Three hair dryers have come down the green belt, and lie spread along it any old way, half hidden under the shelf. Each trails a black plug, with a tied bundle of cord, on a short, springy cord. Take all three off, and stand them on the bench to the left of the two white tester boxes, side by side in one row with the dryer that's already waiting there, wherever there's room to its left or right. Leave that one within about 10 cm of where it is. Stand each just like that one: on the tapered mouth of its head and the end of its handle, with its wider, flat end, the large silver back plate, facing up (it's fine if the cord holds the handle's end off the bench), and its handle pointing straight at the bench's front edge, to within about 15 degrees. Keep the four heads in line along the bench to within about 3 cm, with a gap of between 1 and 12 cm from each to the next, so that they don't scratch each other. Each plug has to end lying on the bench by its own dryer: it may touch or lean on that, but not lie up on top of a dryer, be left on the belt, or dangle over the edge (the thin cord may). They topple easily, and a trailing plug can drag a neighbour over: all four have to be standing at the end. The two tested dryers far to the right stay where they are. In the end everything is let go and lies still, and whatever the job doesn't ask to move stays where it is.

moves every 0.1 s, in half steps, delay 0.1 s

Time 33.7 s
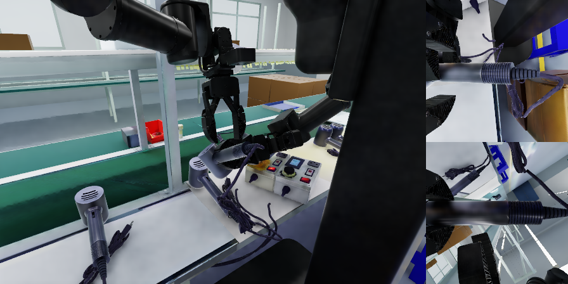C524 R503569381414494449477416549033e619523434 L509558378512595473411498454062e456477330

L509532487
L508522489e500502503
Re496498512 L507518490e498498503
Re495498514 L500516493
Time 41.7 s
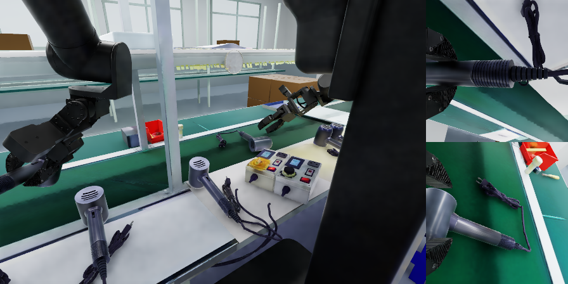C524 R561593498433571520568549555071e664493457 L389569355424565500435424500033e454452322

R499512532464506502500 L503524468524488498490
R499514529463506500500 L504526456522486496490
R497512532463506500500 L508530441517484493490e498494503
R497512532463506500500 L508534437516484492490e498498503
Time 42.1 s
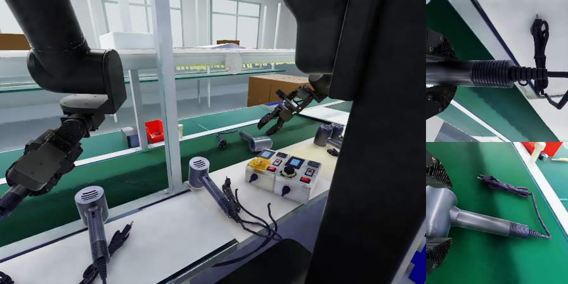C524 R561597502433574502570562536071e657495463 L392575349427568504433429480033e454452321

R497512528467506501500 L505536435514486491490
R498512523472506502500 L504540436513486489490
R497508515479504502505 L503544441511488491490
R496506512487502501505 L501548447511488491490
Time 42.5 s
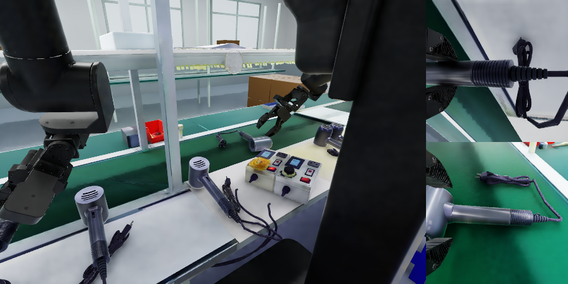C524 R562599506432573489570568520072e647497469 L394583338432573505430437466033e455454321

R495502506 L499548453510488493490
R496500502 L495540462509492494490
L493526475505496496490
L492522480504496498490
